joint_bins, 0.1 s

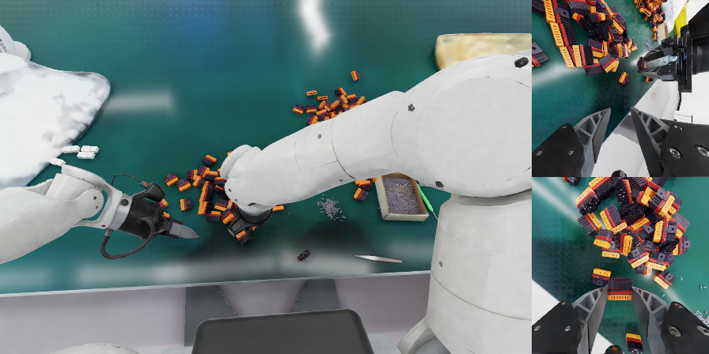R joints -136 91 132 -110 165 33 -21, 308 22 64, 3 4 -100, 69 -72 -1, 32. L joints 122 26 -92 -113 -111 42 -37, 274 181 90, -13 -72 -68, -33 -62 71, 31. Camera 85 10 713, 48 -3 -88, -6 -100 0

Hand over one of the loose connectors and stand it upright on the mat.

128 128 128 128 128 128 128 80 125 135 135 126 119 129 133 98
